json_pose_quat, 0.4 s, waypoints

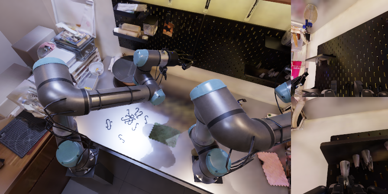R 426 -762 410, 65 -35 -67, 48 88 0, 10. L 464 -236 442, 35 -89 -30, 93 36 0, 33. Camera -192 -24 1038, 56 3 -83, 6 -100 0
{"right": {"position": [0.426, -0.762, 0.410], "rotation": [0.393, 0.227, 0.886, -0.099], "gripper": 0.010}, "left": {"position": [0.464, -0.236, 0.442], "rotation": [0.488, 0.454, 0.666, -0.334], "gripper": 0.033}}

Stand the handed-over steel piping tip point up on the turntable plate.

{"right": {"rotation": [0.391, 0.229, 0.886, -0.100], "gripper": 0.000}, "left": {"position": [0.460, -0.243, 0.441], "rotation": [0.490, 0.459, 0.661, -0.337], "gripper": 0.032}}
